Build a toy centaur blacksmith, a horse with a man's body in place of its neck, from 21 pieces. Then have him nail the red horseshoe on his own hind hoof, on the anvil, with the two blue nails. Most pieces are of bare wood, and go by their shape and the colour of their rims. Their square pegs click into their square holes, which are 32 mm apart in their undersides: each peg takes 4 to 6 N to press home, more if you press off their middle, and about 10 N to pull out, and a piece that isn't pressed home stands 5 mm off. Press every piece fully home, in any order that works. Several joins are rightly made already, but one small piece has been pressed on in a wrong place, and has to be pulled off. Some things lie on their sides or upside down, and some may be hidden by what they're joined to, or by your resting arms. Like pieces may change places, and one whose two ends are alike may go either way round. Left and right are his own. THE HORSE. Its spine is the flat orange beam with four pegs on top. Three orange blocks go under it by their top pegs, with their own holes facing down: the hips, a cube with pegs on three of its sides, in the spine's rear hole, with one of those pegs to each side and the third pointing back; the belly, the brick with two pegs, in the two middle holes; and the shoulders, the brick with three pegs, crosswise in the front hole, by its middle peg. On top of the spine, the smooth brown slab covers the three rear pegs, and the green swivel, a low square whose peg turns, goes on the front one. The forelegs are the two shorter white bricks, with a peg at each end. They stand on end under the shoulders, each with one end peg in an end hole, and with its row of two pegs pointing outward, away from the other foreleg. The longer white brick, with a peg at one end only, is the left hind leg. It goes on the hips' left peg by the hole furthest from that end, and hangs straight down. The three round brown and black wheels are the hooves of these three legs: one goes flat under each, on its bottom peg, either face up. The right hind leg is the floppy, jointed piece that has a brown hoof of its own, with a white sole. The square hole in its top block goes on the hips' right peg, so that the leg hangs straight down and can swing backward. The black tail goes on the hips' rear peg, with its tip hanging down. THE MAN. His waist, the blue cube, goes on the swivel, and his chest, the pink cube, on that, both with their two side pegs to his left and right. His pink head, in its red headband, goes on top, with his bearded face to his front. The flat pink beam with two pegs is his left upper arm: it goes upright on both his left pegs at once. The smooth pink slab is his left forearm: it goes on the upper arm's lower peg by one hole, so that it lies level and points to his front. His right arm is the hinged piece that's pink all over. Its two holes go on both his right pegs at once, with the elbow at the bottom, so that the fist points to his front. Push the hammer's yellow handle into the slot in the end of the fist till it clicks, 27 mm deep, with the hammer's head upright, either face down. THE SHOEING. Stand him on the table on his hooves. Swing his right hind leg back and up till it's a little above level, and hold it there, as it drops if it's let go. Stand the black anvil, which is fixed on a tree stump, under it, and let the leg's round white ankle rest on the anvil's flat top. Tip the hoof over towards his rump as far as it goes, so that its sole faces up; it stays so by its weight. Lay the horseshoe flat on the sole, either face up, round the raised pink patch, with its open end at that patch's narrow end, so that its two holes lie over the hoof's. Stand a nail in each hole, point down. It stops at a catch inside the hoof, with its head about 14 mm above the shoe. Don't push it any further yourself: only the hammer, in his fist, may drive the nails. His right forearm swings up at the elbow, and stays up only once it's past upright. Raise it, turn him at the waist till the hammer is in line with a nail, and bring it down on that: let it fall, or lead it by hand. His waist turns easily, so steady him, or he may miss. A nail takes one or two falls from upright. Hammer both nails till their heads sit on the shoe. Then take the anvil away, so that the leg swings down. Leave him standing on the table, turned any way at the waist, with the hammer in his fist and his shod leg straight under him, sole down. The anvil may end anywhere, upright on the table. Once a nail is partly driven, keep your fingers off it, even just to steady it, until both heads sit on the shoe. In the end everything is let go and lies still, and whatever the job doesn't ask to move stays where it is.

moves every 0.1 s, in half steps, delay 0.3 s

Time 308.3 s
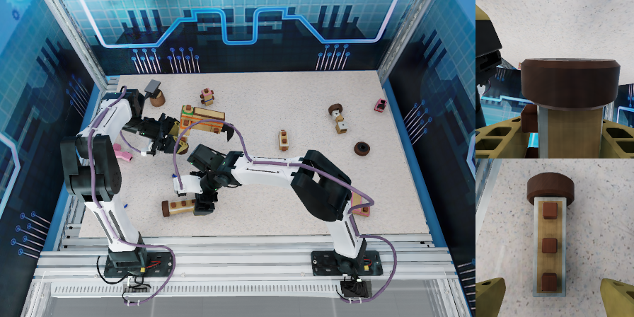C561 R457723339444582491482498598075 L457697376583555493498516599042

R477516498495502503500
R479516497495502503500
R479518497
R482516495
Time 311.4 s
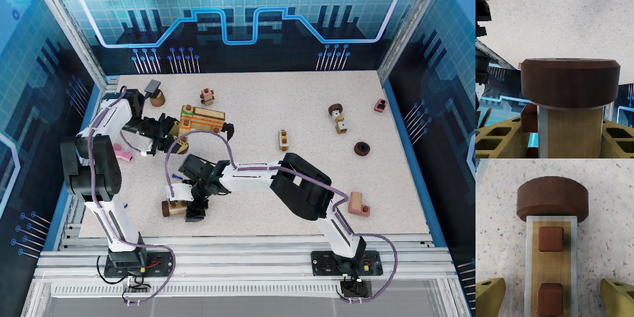C561 R449732337443581489482501598075 L457697377583555493498516599042

R500500500500500500482
R500500500500500500487
R500500500500500500488
R500500500500500500488
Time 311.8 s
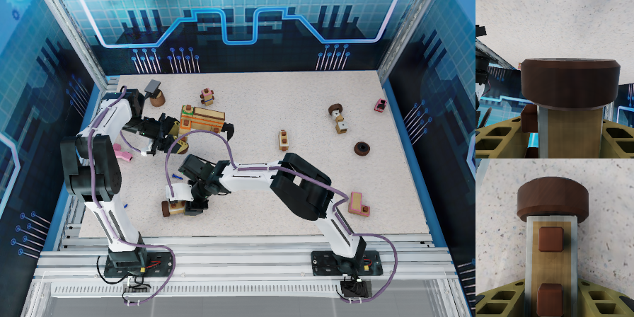C561 R449732337443581489482501598031 L457697377583555493498516599042

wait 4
R500472500
R500442500
R510416501506498494490
R524400501511496488490
R531408499513494487490
R545412504526490481490
R559422510534486476490
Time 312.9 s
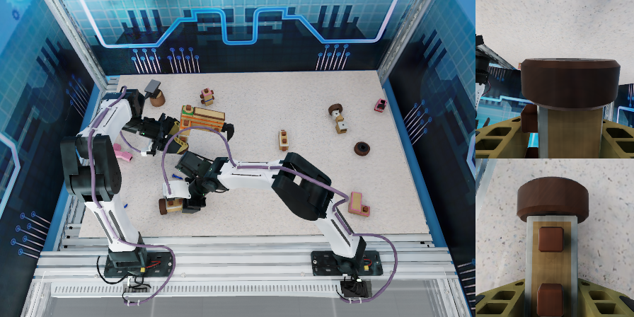C561 R447727338443581489482501598031 L457698376583555493498516599042

R571428514542482469490
R576430515547480465490
R578428519548478464490
R582428521549478461490
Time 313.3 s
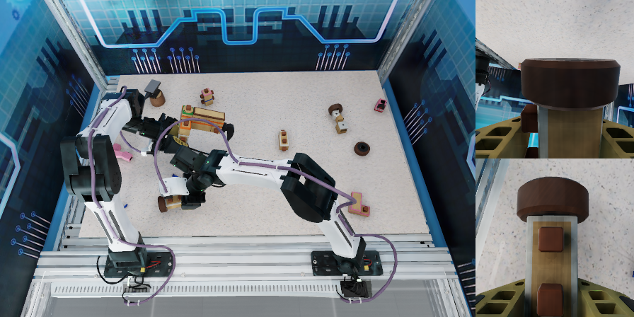C561 R450719337450586493478495597031 L457698376583555493498516599042

R583426523549478461490
R587426525549478461490
R591426523551478460490
R592422524551478460490
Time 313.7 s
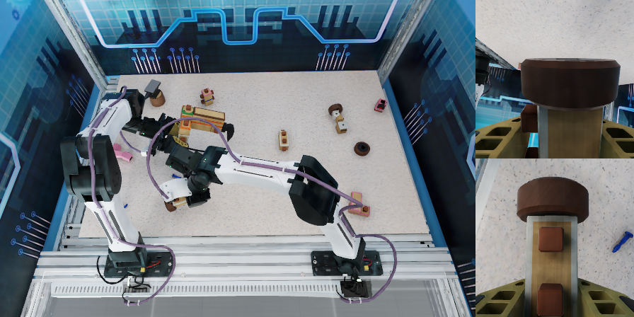C561 R456713338463593505467482593031 L457698376583555493498516599042

R590420525551478460490
R589418528551478460490
R589418528551478460490
R590416530552478459490
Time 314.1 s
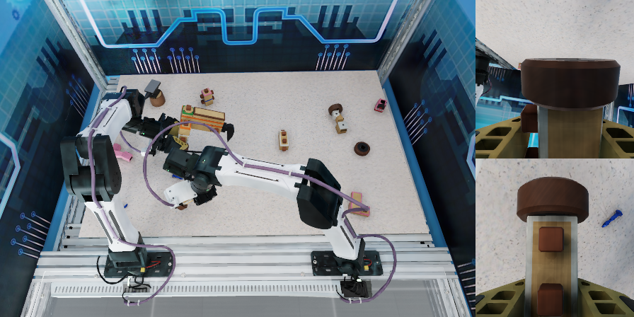C561 R463708340477595520454471584031 L457698376583555493498516599042

R590414530552478459490
R590414530552478459490
R593416531553480457490 L520498487500508500490
R598420530552480455490 L542498473500516500490
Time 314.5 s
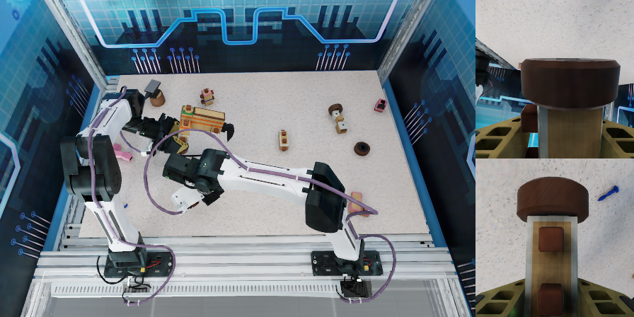C561 R470702341488593536441464572031 L457698376583555493498516599042

R598430527549482454490 L564498459499524498490
R595434527546482454490 L576498449499530498490
R586438526542486459490 L568498454499526498490
R580440525540486462490 L562496456501526497490
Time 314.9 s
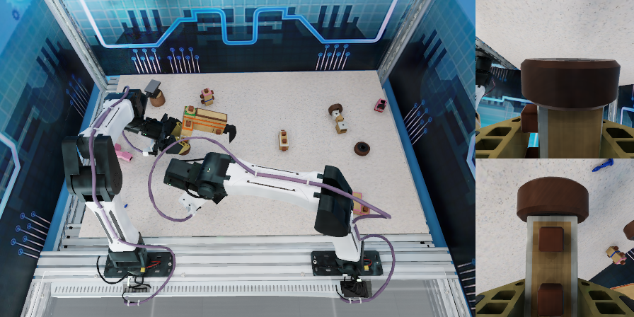C561 R476693343495585553430459558031 L460698375583555490501516599042

R576444522537488465490 L556496457501524497490
R571446518533490467490 L551494460501522497490
R564446518530492473490 L544494465501520497490
R557452515525494477490 L528494477501512497490
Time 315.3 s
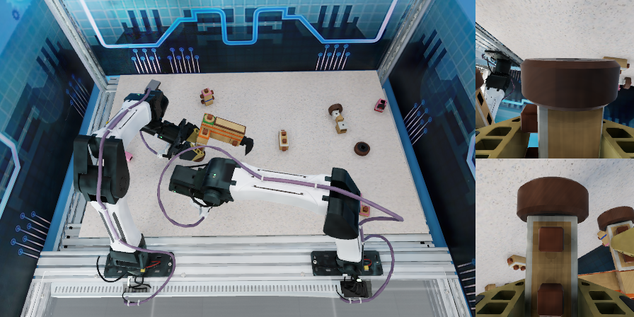C561 R482690345501577564421461547031 L472698368581555478516517597042

R557454515524494478490 L523494480499510498490
R552454514524496478490 L521494482499510498490
R552456514524496478490 L522494483499510498490
R551458513522496479490 L522494483499510498490
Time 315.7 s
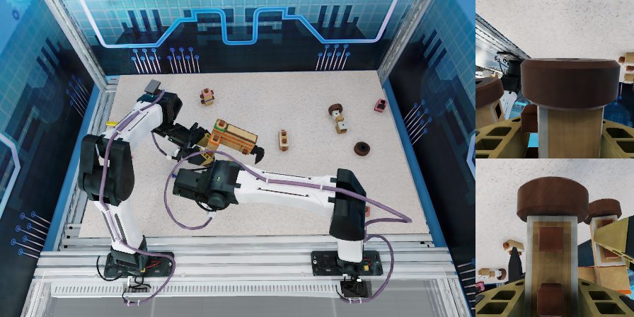C561 R485687346503572569417463542031 L479698363578555471524516596042

R552458511520496480490 L520494487499510498490
R552458511520496480490 L519494488499508498490
R551456513521496482490 L519494488499508498490
R550458511521496482490 L518494491499508498490
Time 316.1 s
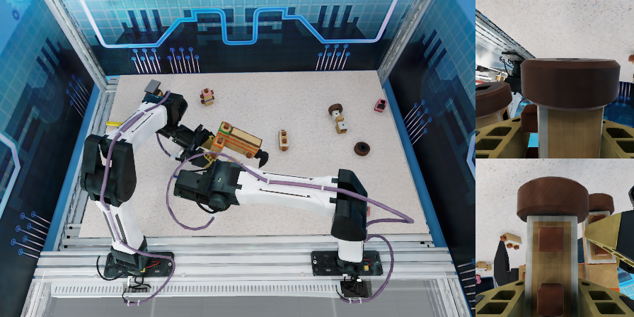C561 R486686346504569572415465539031 L482698361577555468528516595042

R547460510520498483490 L513494494499506498490
R543462511519498485490 L509494499
R540462510517498486490 L506494501
R540464510517498486490 L506494501
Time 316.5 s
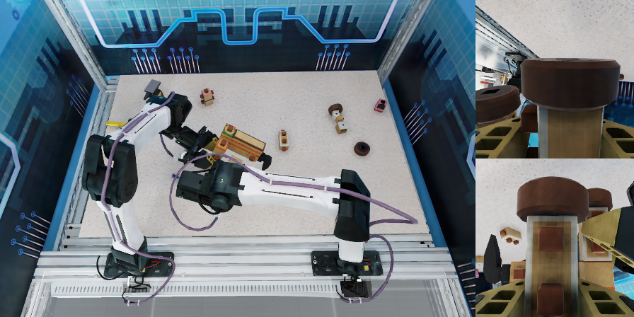C561 R488686347505568574413466537031 L484698359576555465531516594042

R540462510516498488490 L506494501
R540464510516500488490 L506494501
R540462510516500488490 L506494501
R540462510516500488490 L506494501
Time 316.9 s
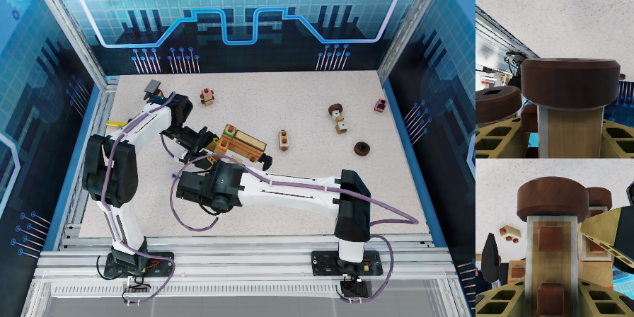C561 R488685346505567574413467536031 L484698359576555465531516594042

R540462510516500488490 L506494501
R540462510516500488490 L504498500
R540464510516500488490 L501504497
R537468510514500489490 L501508497
R530478507511500488490 L501508497
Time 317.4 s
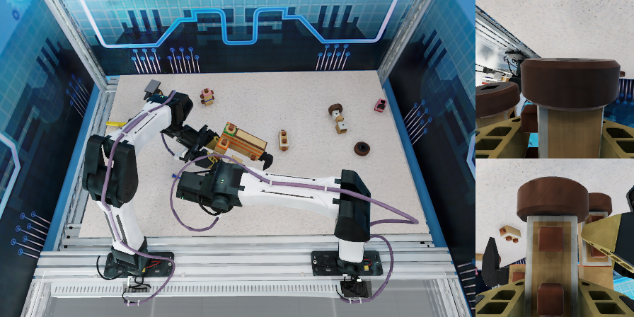C561 R488685347505567574413467536031 L485696359576555465532514594042

R524488508509500487490 L501508497
R523492507509500487490 L501508497
R523492507509500487490 L501508497
R523492507507500488490 L501508497
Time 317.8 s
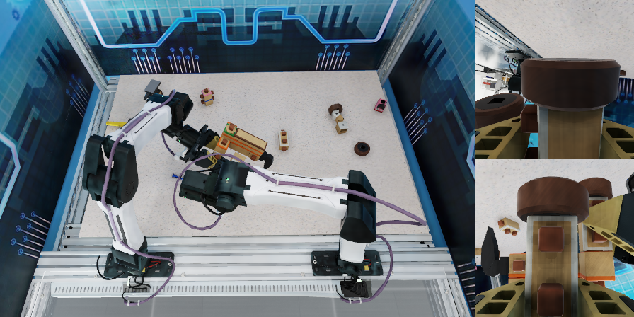C561 R490682347505564576413465535031 L485696359576554465532514594042

R520490506508500490490 L501508497
R520490506508500490490 L499508498
R520490506508500490490 L500508500
R520488506508500490490 L500506500
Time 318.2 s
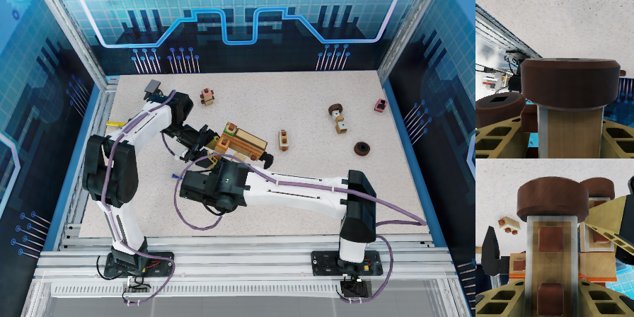C561 R490682347506564577413466535031 L485696359576554465533514593042

R520488506508500490490
R520488506508500490490
R520488506508500490490
R520488506508500490490
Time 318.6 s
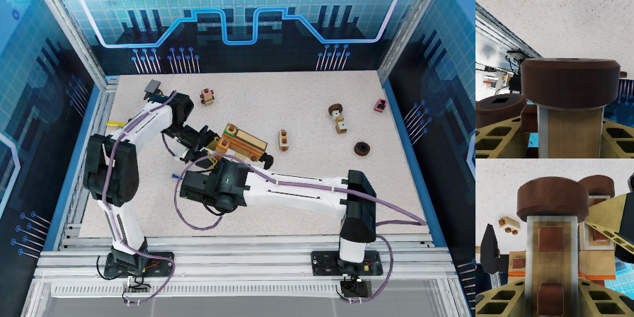C561 R490682347506564577412466535031 L485697359576554464533516593042

R518490505506500491490
R512492504504500495490
R507496503
R506500501
R504500502
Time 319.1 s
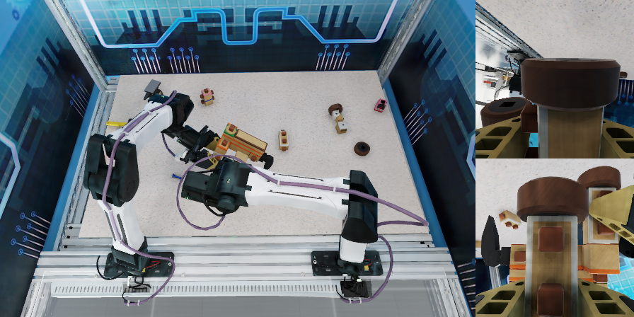C561 R492681348507562578411468534031 L485697359576554464533516593042

hold
hold
hold
R509520503
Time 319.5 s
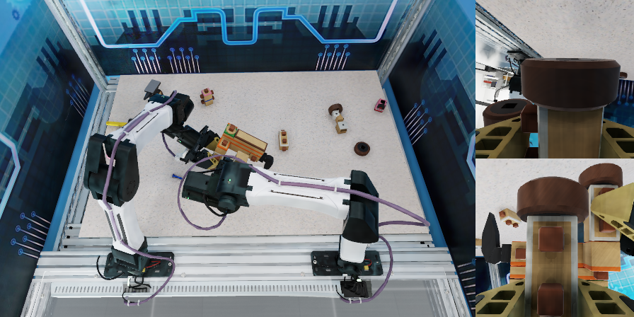C561 R493681348508561579411468533031 L485697359576554464533516593042

R517542504
R519558507501502502490
R509556511503504508490
R499546513504504514490
R495534515505504516490
R492520517505504516490
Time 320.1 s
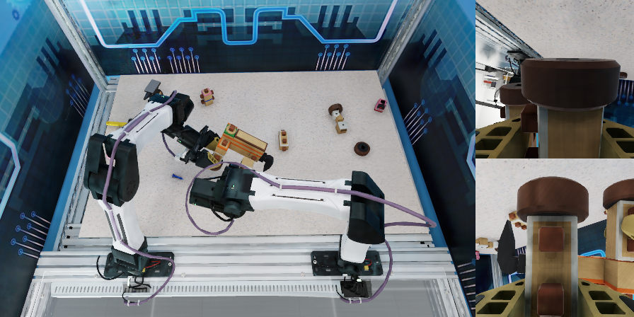C561 R497688346511562578409474533031 L485697359576554464533516593042

R492512521504504514490
R495508525504504514490
R497508525505504511490
R497510525504504509490
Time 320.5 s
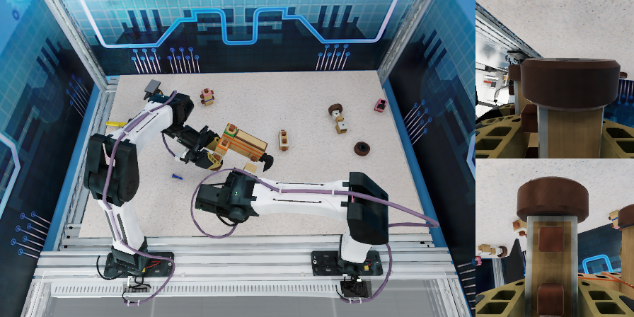C561 R499695347510561578410473533031 L485697359576554464533516593042

R495510525504502509490
R496510524503502508490
R495508522504502509490
R493502519502502511490
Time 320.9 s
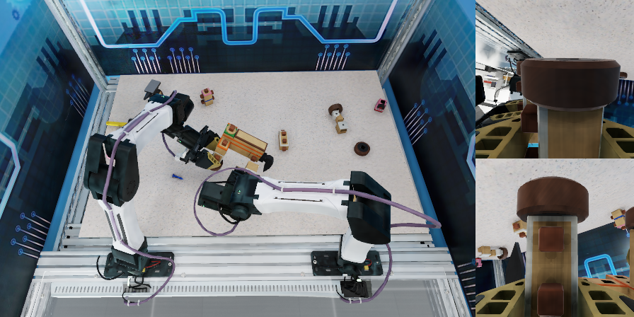C561 R500696349511561579410472534031 L485697359576554464533516593042

R491500515502502511490
R491498513502502511490
R490500511501502509490
R492500510501502509490
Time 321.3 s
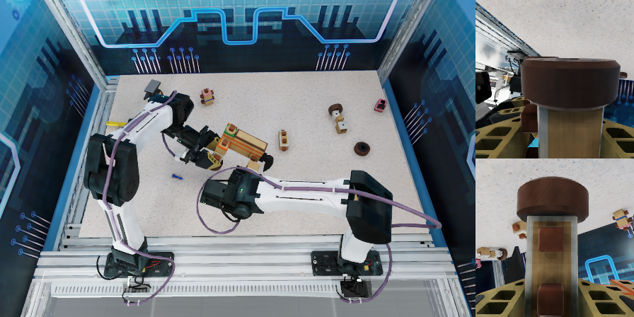C561 R501698350510561579410472533031 L485697359576554464533516593042

R492500510501504509490
R492500510501504509490
R492500510501504509490
R492500510501504509490
R492500510501504509490
R492500510500502507490
R491500508500502507490
R491500508500502507490
R493500507500502507490
R493500507500502507490
R493500507502502506490
R493500507500502507490
R493500507500502507490
R493500507502502506490
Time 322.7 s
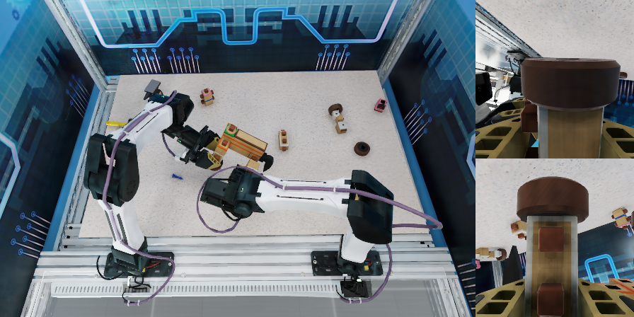C561 R501698351510560579410471533031 L485697359576554464533516593042

R493500507500502507490
R493500507500502507490
R493500507502502506490
R493500507502502506490
R493500507500502507490
R493500507500502507490
R493500507502502506490
R493500507502502506490
R493500507502502506490
R493500507502502506490
R493500507502502506490
R494500506
R496502505
R497502502
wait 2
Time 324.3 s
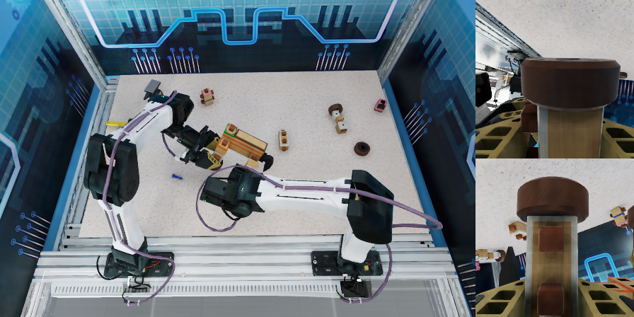C561 R500697352509560579411469534031 L485697359576554464533516593042

hold
R500502504
R502504506
R503504508
R503504508500498500490
R503506505
R502504503
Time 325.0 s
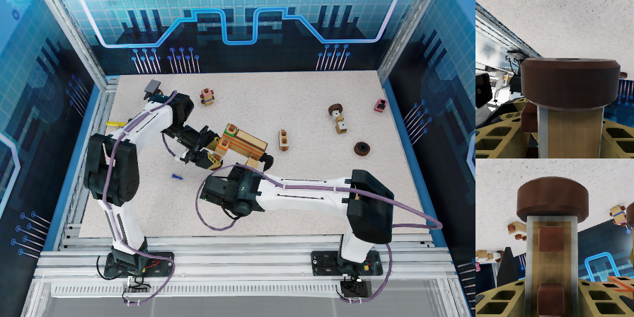C561 R500697352509560580412468534031 L485697359576554464533516593042

hold
hold
hold
hold
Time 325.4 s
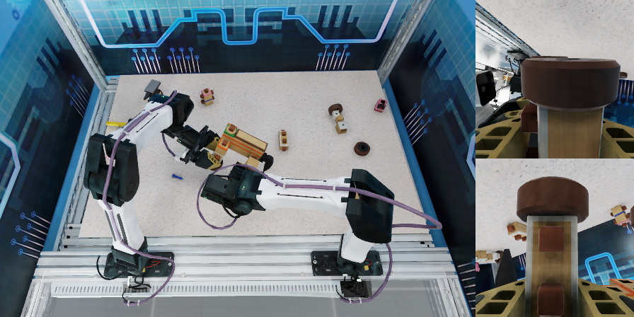C561 R500698353509560580412468534031 L485697359576554464533516593042

hold
hold
hold
hold
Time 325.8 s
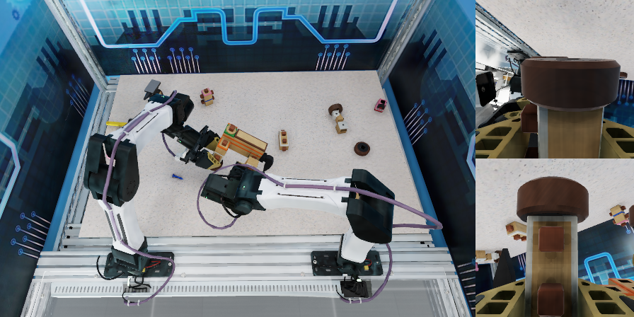C561 R500698353508560580411468533031 L485697359576554464533516593042

hold
R501502502
R502502506
R504504509
R502502511
R502504511
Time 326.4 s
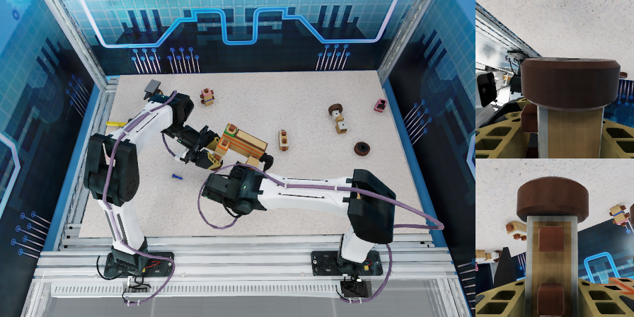C561 R501698354508559580411468533031 L485697359576554464533516593042

R501504513
R500504512
R502502511
R502502511
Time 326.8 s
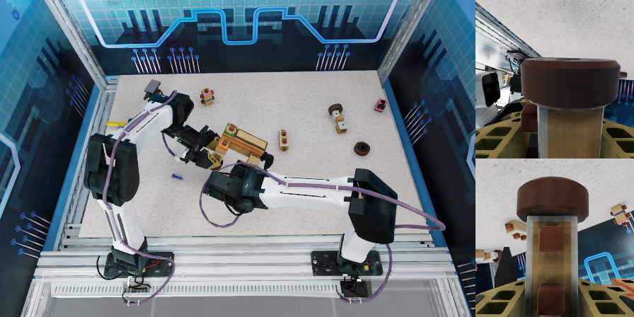C561 R501698355508560580411468533031 L485697359576554464533516593042

R503502508
hold
hold
hold
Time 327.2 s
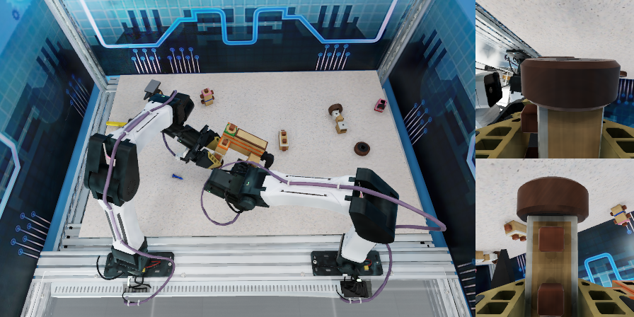C561 R501698356508560580411468533031 L485697359576553464533516593042

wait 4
R507500507502502499490 L497498485496502500490
R512500516505506497490 L498496471491506501490
R512500516505506497490 L499496472492506503490
R517498520507508496490 L498494463489508502490
R521496525507508496490 L498492456487510501490
R524496527508510495490 L499490451487510501490
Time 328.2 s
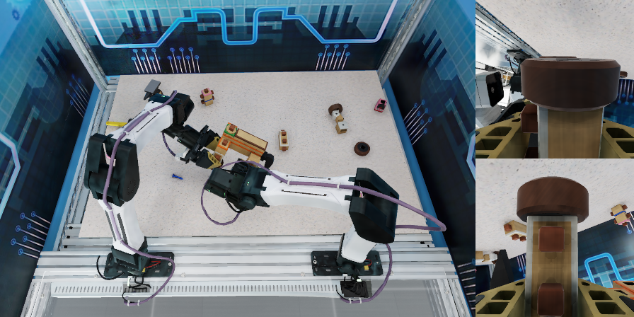C561 R501698356508560580411467533031 L485697359576553464533516593042

R523496525508510495490 L499490453487510501490
R526496529508510495490 L499490446484510501490
R529494531510512494490 L500488441482512502490
R532494534512512492490 L498486435479514501490
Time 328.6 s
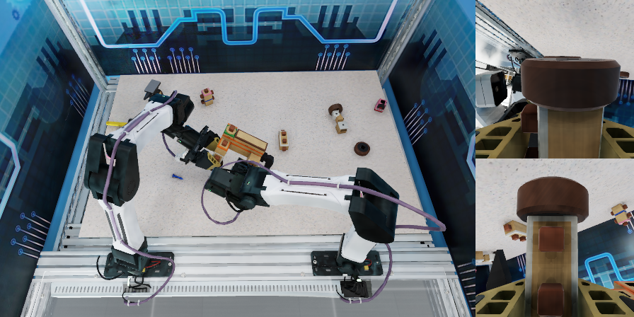C561 R501698357508560580412467533031 L485697358576553463533517593042

R534492538512514492490 L500484429479514501490
R535492539512514492490 L500484426478514502490
R536490538512514492490 L500484426477514501490
R535492537512514492490 L500484426477514501490
R535490537512514492490 L499484427478514500490
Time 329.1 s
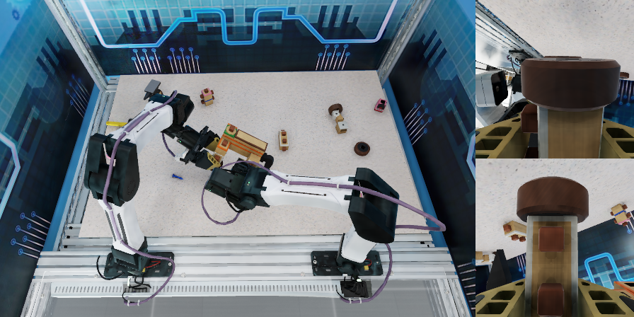C561 R501698357508560580411467533031 L485697358576554463533517593042

R535490537512516492490 L500484426478514500490
R535490537511516491490 L500484426478516500490
R535490537511516491490 L500484426478516500490
R535490537512516492490 L500484426478514500490
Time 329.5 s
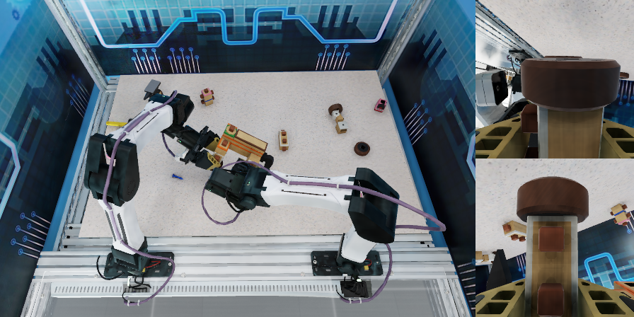C561 R501699357507560580411467533031 L485697358576554463533517593042

R535490537512516492490 L500482426479514501490
R535490537512516492490 L500484426477514501490
R535490537512516492490 L500484426477514501490
R528492529508512495490 L499486443484512501490
R521494522507508496490 L499490458488508500490
R521494522507508496490 L501490457488508500490
R515496516505506497490 L501492468490506499490
R510498512503504498490 L500494478493504500490
R508498509 L500496486496502500490
R507498507 L500496486
R506500506502502499490 L502496492497502499490
R502500503500500500490 L501498497499500498490
R500500500 L502498503502500499490
R496502498498498501490 L501500509503498498490
R494502494 L503500515
R494502494 L501500513504498500490
R494502494 L501500513
R494502494 L501500513
R494502494 L501500513
R495502496 L501500513
R496502498 L501500513
R498502497 L501500513
R498502497 L503500512
R498502497 L503500512
R498502497 L504500509
R498502497 L504500509
R498502497 L504500509
R498502497 L504500509
R498502497 L504500509
L504500509
R498502497 L504500509
L504500509
L504500509
L504500509
L503500508
L503500508
L503500508
L502500506
L502500506
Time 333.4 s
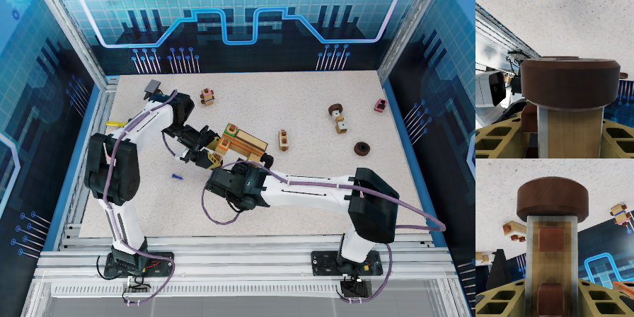C561 R501699357507560580411467533031 L485697359575554463533516593042

L503500505
L503500505
R500496504501502502490 L502500496499500498514
R503492512504504502490 L502500485496502500514
R503492512504504502490 L500500486496502500511
R504488514508504502490 L499502487
R529488531507514500490 L499502487
R554490546507522500490 L499502487
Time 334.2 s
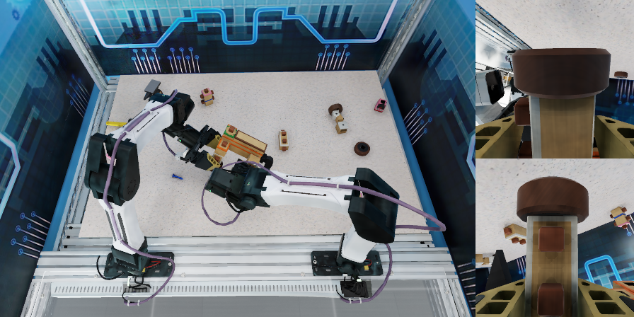C561 R501699356507561579411467533031 L485697359576554464533516593055

R575490561507530500490 L499502487
R593486571509536499490 L499504487
R598478575512538500490 L495504484493502504500
R619476585513546499490 L492502477489502505500
R642476596516554492490 L489502469483500506500
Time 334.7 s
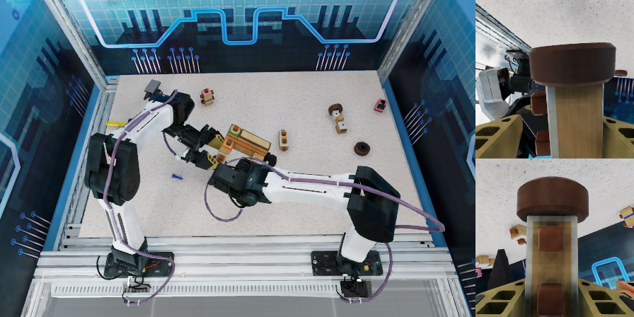C561 R504701359509563577413468537031 L486697360577554465533514593056

R639476587519552488490 L487504458478500510500
R635476577521552484490 L484504449472502511500
R634474568524552482490 L480502439470502512500
R632474565526552481490 L479502437468504513500
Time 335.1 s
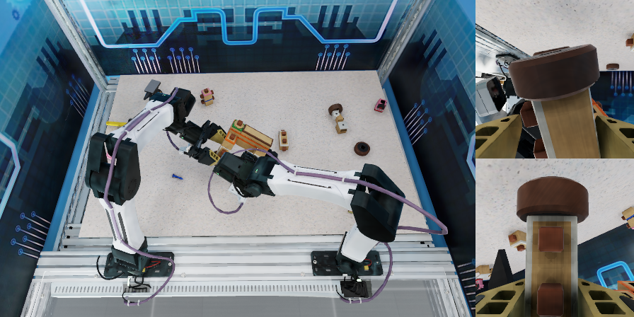C561 R505701362506568573416464540031 L487697365578554470533504594057

R632472565526552481490 L479502437468504513500
R632472565526552481490 L479500437468504513500
R632472565526552481490 L479500437468504513500
R632474565526552481490 L478502436468504513500
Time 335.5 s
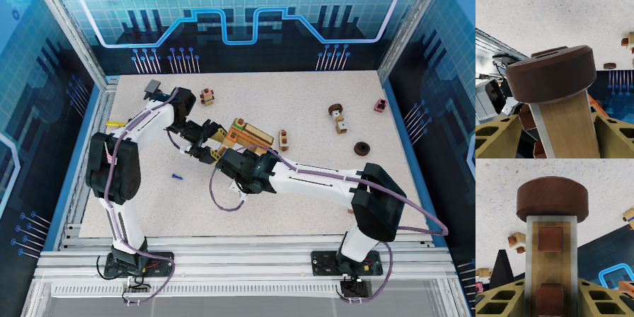C561 R505702363505569572416464541031 L488697366579554471533504594057

R632474565526552481490 L478502436468504513500
R631474563526552481490 L478502436468502513500
R629474564526552481490 L478502436468502513500
R629474564525552479490 L478502436468502513500
R629474564526552481490 L478502436468504513500
R500500500500500500490 L500500500500500500500
hold
R506498506
R514498510 L500498496
R514498510503506498490 L500498496
R514498510503506498490 L500498496
